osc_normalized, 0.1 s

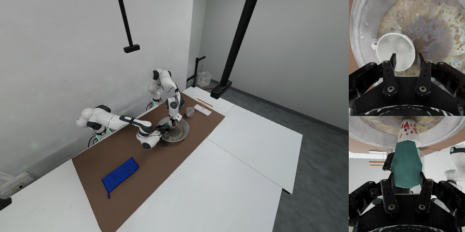R 607 65 206, -31 88 -36, -94 -33 2, 54. L 573 189 112, -16 11 -98, 82 -54 -19, 46. Camera 1180 -403 1127, -48 49 -72, 71 70 0

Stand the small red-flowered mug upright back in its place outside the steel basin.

[0.000, -0.001, 0.002, 0.000, 0.000, 0.000, 0.67, 0.000, 0.000, 0.000, 0.000, 0.000, 0.000, -0.04]
